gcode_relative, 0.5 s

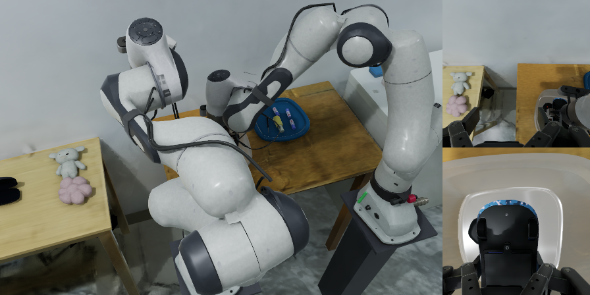R 346 153 50, -7 1 -100, -15 -99 0, 71. L 354 361 413, 50 0 -87, 2 -100 1, 87. Camera -513 416 1164, 61 -19 -77, -30 -95 0

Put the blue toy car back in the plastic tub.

T1 G91 G1 X0.0 Y-0.6 Z0.4 A0.0 B0.0 C0.0 S31.6
T2 G91 G1 X0.0 Y0.0 Z0.0 A0.0 B0.0 C0.0 S87.8
